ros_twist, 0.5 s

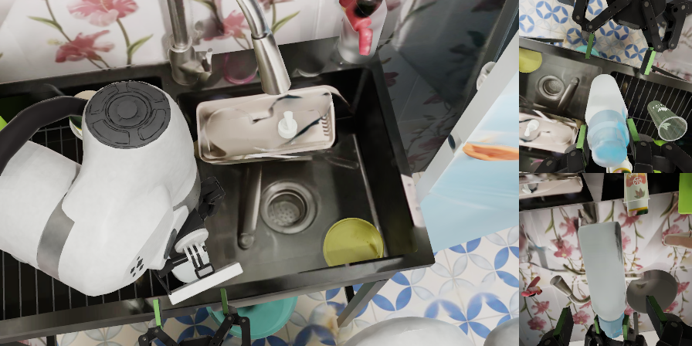R 252 55 351, 100 1 1, -1 100 0, 88. L 315 54 434, 0 1 -100, -37 93 1, 47. Camera 70 -13 1226, 37 -6 -93, -17 -99 0

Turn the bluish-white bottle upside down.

right_twist: {linear: {x: 0.132, y: 0.002, z: -0.006}, angular: {x: 0.00, y: 0.00, z: 0.00}}
right_gripper: {position: 0.084}
left_twist: {linear: {x: 0.000, y: 0.000, z: 0.000}, angular: {x: 0.00, y: 0.00, z: 0.00}}
left_gripper: {position: 0.007}
